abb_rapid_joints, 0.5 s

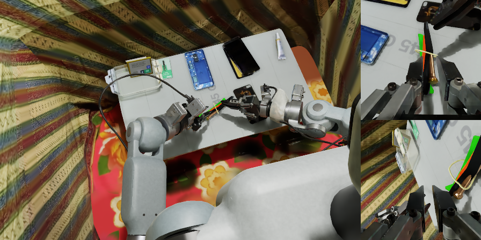R joints -56 40 -27 101 127 -9 -5, 370 -6 86, 47 79 -39, -31 -26 -91, 11. L joints 76 -67 -23 -108 14 22 60, 359 52 83, 31 -71 -64, -92 -40 0, 16. Camera 50 213 1056, 29 -6 -96, -23 -97 -1
T_ROB_R: MoveAbsJ [-56.5,40.1,-27.0,100.8,126.9,-8.6,-4.6], vmax, fine, tool0;
T_ROB_R: g_MoveTo 11.2;
T_ROB_L: MoveAbsJ [76.0,-67.2,-22.7,-107.6,14.5,22.1,60.2], vmax, fine, tool0;
T_ROB_L: g_MoveTo 16.3;

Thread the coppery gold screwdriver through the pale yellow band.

Stop;
